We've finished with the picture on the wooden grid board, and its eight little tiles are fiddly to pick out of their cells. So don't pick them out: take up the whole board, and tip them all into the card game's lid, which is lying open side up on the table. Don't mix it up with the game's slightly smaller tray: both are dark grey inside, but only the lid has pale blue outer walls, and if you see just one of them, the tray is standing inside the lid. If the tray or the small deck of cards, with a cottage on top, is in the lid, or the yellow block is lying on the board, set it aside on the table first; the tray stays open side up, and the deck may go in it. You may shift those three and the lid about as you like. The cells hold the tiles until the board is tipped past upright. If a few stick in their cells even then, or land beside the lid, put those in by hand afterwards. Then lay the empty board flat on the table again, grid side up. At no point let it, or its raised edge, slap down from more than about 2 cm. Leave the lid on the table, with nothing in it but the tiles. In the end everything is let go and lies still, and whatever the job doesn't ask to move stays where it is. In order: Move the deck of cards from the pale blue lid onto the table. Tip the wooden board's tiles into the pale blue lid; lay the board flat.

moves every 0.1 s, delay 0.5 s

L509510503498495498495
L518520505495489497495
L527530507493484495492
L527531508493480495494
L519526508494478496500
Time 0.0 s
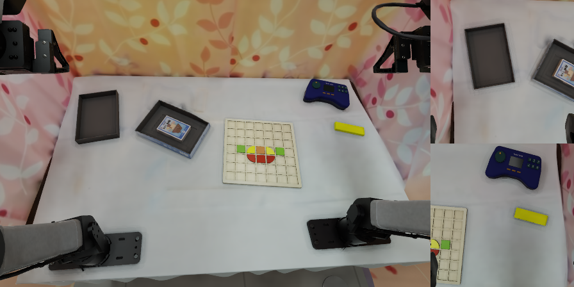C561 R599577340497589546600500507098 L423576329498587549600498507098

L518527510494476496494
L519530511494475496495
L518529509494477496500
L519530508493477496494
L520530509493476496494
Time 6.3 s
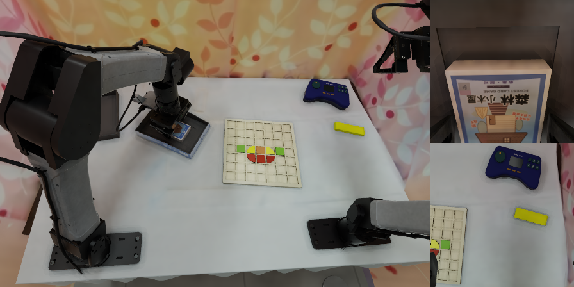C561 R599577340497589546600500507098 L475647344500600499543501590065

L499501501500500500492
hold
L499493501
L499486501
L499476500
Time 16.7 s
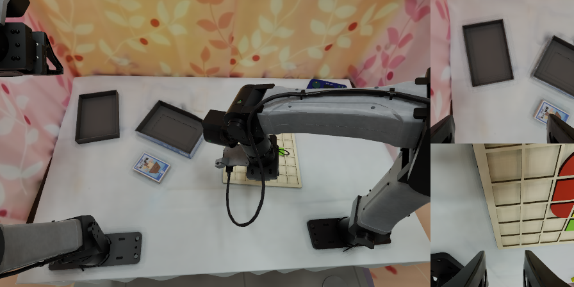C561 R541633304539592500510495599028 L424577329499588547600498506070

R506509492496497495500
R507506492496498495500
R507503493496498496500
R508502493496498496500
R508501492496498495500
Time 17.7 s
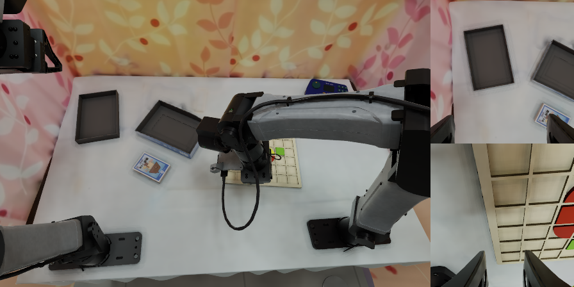C561 R539637304539592501506496600028 L424576329498587549600498506070

R502498499
hold
hold
hold
hold
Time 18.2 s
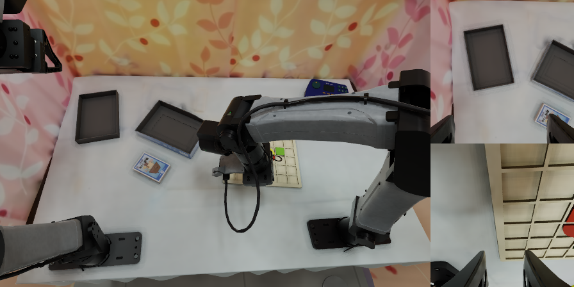C561 R541638302542591499505499600028 L424576329498587549600498506070

R500509499
R500516498500499500500
R499517498
R495518500
R493518502501499503500
R493517502502499503500
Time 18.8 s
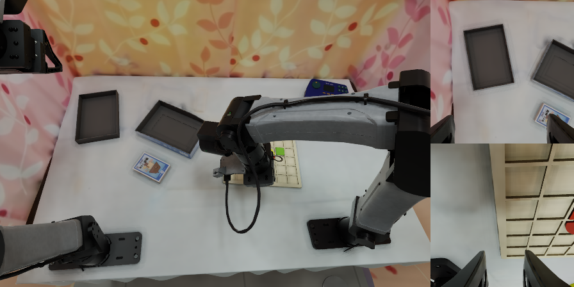C561 R541638302543590499505499600028 L424576329498587549600498506070

R493516502501499503500
R493515502501500503500
R494513503501500503500
R495513503501500503500
R495513503
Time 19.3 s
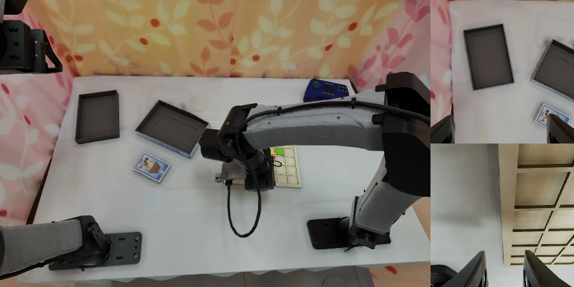C561 R543643301545589498504500600028 L424576329498587549600498506070

R495512503
R495510503
R495507503
R495506503
R495505502
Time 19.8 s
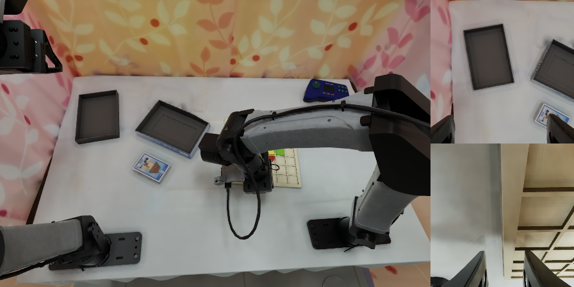C561 R542646301544590498503500600028 L424576329498587549600498506070

R496505502
R496504502
R497504502
R497504502
R497504502
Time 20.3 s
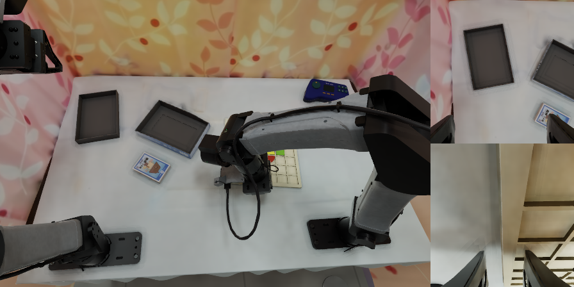C561 R542648301544590499503500600028 L424576329498587549600498506070

R497504502
R497504502
R496504501
R497504501
R498503501
R498503501
R498503501
R498503501
R498503501
R498503501
R498503501
R498503501
R498503501
R498503501501500501493
R498503501501500501493
R498503500500500501486
R498503498499501501487
R498503496498501501490
R498503496498501501492
R498503498499501501494
R498503498499501501495
R498503498499501501495
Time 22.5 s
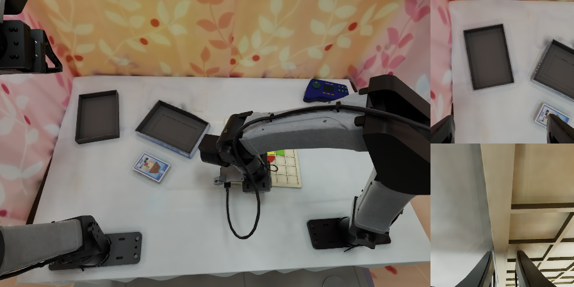C561 R542648302544590501502498600011 L424576329498587549600498506070

R498503498
R498503497
R498494498
R498485498
R498485498
R497486498
R497486498
R497486498
R497486498
R497486498
R499487498
R502488499
R504490499
R505492500
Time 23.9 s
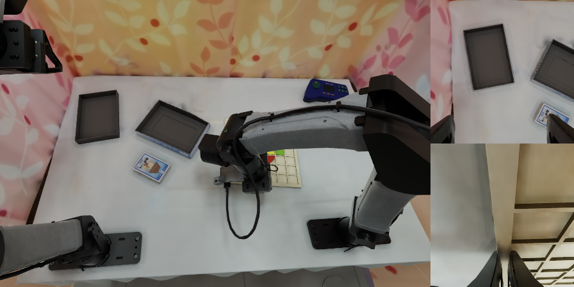C561 R542648302543590500503498600008 L424576329498587549600498506070

R505495502501499497493
R504498502501499498493
R503499503
R502500503
R501500503
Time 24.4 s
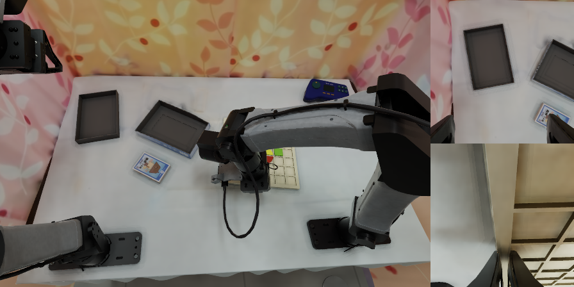C561 R540645300540591497505501600008 L424576329498587549600498506070

R501501502
hold
hold
hold
hold
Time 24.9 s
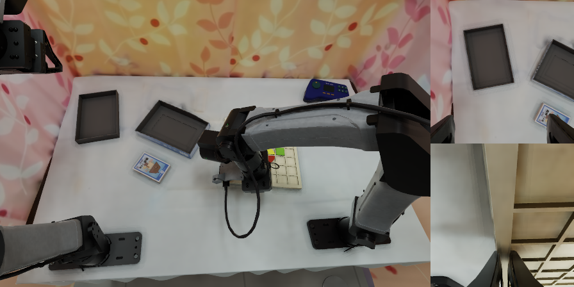C561 R541644301542591498504501600008 L424576329498587549600498506070

hold
R498487500
R497474501500500501493
R481458505501500508493
R467449509501501515493
R455448511500501521493
R450453510499502523493
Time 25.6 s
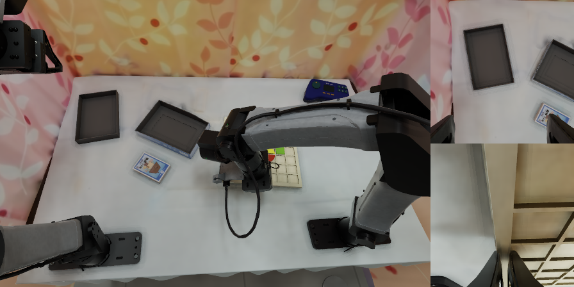C561 R541644301542591498504500600008 L424576329498587549600498506070

R447459509498502523493
R444463511497502524493
R447472511497502523493
R450482511497501520493
R454491510496501517493
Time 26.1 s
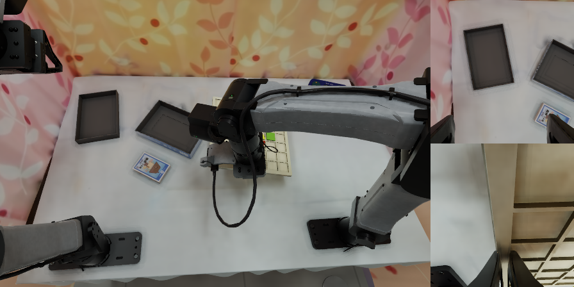C561 R527626306523597503503496600008 L424576329498587549600498506070

R448493512497501519493
R445492513498501522493
R446492514499501522493
R442491515500501524493
R438491518501501526493
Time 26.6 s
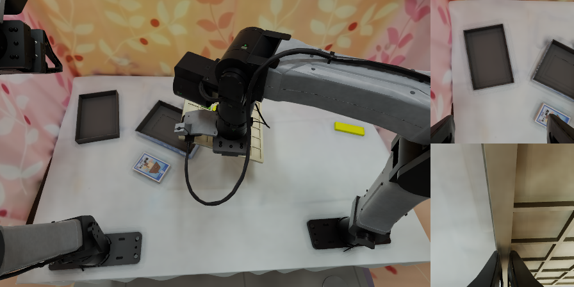C561 R511612309498600503506497600008 L424576329498587549600498506070

R443492517501501524493
R439493518501502527493
R435493520501502530493
R443495517501502526493
R443500517501501528493
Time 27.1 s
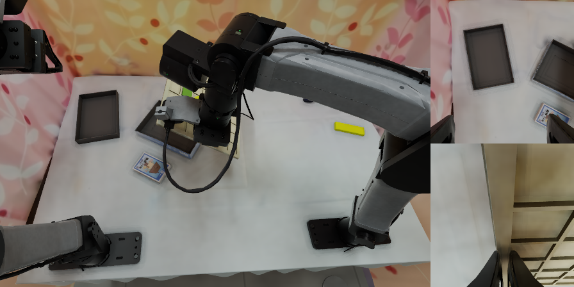C561 R498608312479598503506498600008 L424576329498587549600498506070

R444503516501501528493
R450502515501500525493
R450494516502500527493
R451489516503500528493
R458492513502500525493
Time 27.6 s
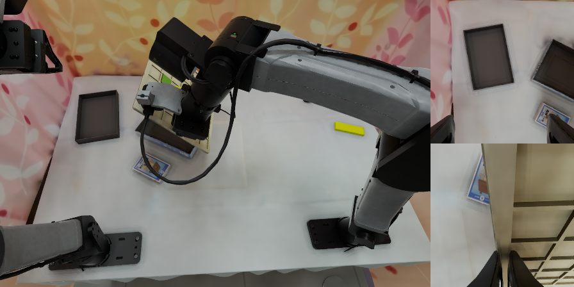C561 R484607316458591506509498600008 L424576329498587549600498506070

R461490512502500524493
R462485512502499524493
R463483512503499524493
R467483510503499522493
R470484509503499521493
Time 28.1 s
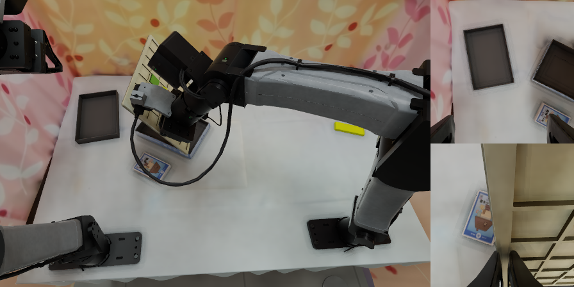C561 R475612318444582506510500599008 L424576329498587549600498506070

R470483509503498522493
R470482509503498522493
R471480509503498522493
R474479508503498520493
R477480507503498517493
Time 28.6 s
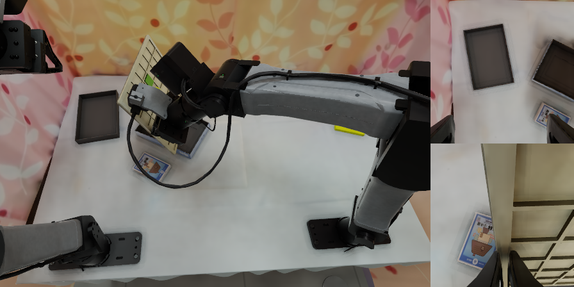C561 R469614320434575508512500599008 L424576329498587549600498506070

R480480506502498515493
R481480506502498514493
R483482505502498513493
R483483505502498512493
R485484505502498511493
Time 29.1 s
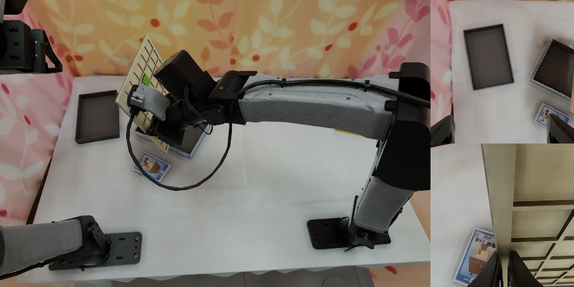C561 R466615321427568508512501599008 L424576329498587549600498506070

R487486504503498509493
R489489504503499508493
R491492503503500506493
R494496503502500504493
R496499502
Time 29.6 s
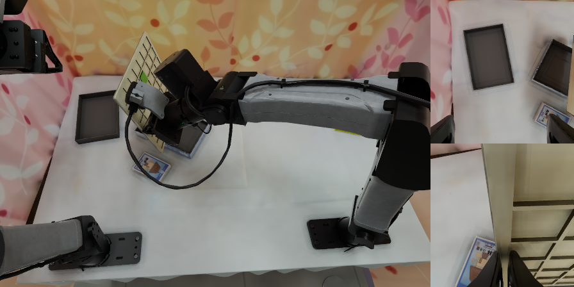C561 R464612321424564508511502599008 L424576329498587549600498506070

R498501501
R500503500
R501503500
R501502500
R501502500
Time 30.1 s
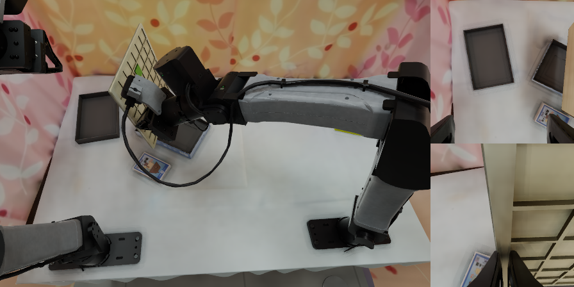C561 R461609322419558508510500599008 L424576329498587549600498506070

R501502500
R501502499
hold
R501501500500500503493
R500501500501500507493
R500499500501500511493
R498490501502500515493
R495479503504500519493
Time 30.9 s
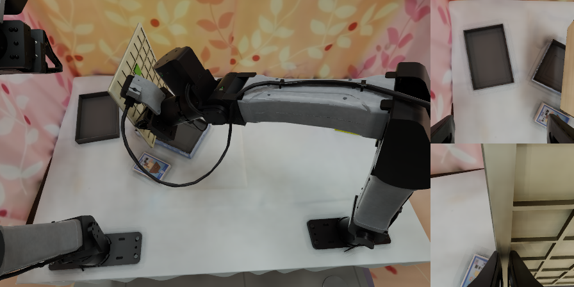C561 R461610322419558508510500599008 L424576329498587549600498506070

R496476502503500520493
R497475501502500520493
R498474500502499520493
R498474499502499519493
R498474499502499519493
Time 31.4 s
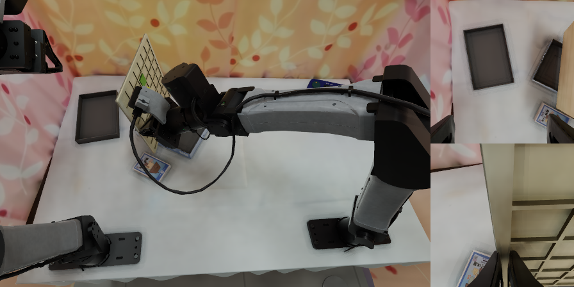C561 R462616322415552509511500599008 L424576329498587549600498506070

R497475499502499520493
R497475499503499521493
R497477501504499523493
R498480502504499523493
R500482502505499524493
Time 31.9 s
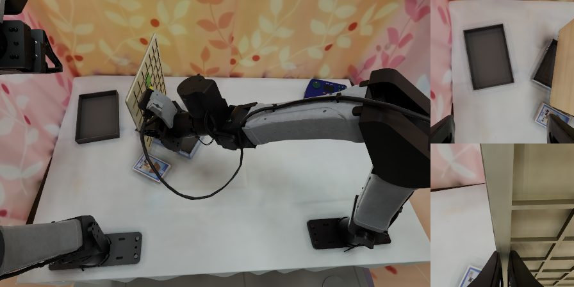C561 R462616323408537510512501599008 L424576329498587549600498506070

R501480501505500525493
R501477501505500526493
R501476500505500526493
R502475500506500526493
R503475500506500526493
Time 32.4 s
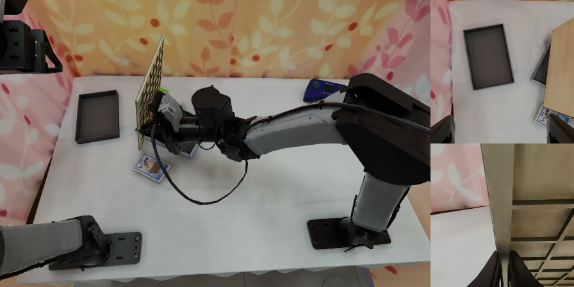C561 R462615322402518510511503599008 L424576329498587549600498506070

R503477500505500520493
R503477500504500514493
R502476500504500510493
R502478501503500508493
R501483501502500506493
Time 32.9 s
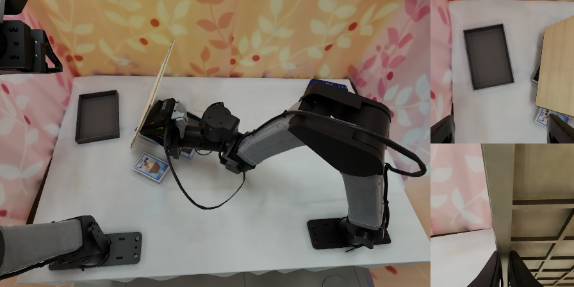C561 R462615322401493511511503599008 L424576329498587549600498506070

R500486501502500504493
R500489501502501503493
R500491502
R500492502
R499493501
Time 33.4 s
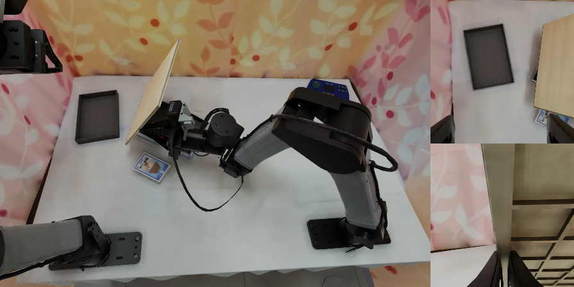C561 R463612322402484510510502599008 L424576329498587549600498506070

R499494501
R500495501
R500496500
R500497500
R500497500
